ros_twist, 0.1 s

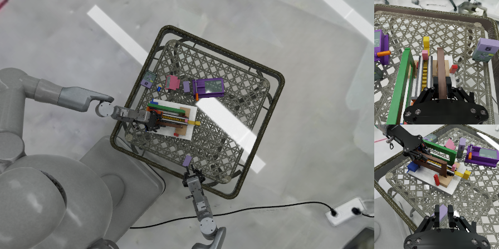R 389 -232 184, 39 76 -52, 89 -45 2, 14. L 441 -15 107, 50 -74 -44, -83 -56 0, 13. Camera 414 -191 1491, 7 7 -99, 71 -70 0

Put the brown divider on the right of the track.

right_twist: {linear: {x: 0.000, y: 0.000, z: 0.000}, angular: {x: 0.00, y: 0.00, z: 0.00}}
right_gripper: {position: 0.014}
left_twist: {linear: {x: 0.005, y: -0.014, z: -0.014}, angular: {x: 0.15, y: 0.09, z: 0.03}}
left_gripper: {position: 0.000}
